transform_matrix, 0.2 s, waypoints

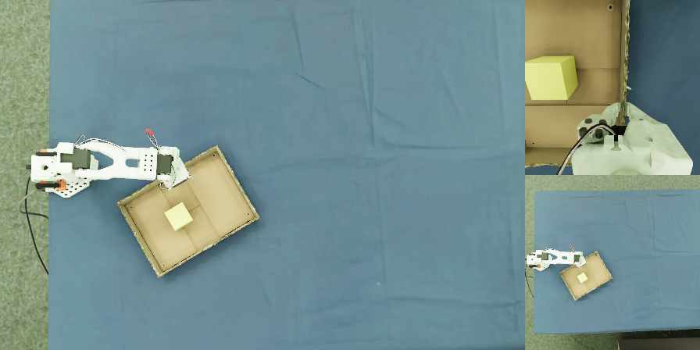R 210 -19 29, 2 0 -100, -49 87 -1, 4. Camera 344 -118 1221, 3 8 -100, 100 -2 2
matrix: -0.869 -0.495 0.020 0.210 -0.495 0.869 -0.003 -0.019 -0.016 -0.012 -1.000 0.029; gripper: 0.004

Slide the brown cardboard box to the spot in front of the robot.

matrix: -0.870 -0.493 0.020 0.223 -0.493 0.870 0.000 0.019 -0.017 -0.009 -1.000 0.028; gripper: 0.000
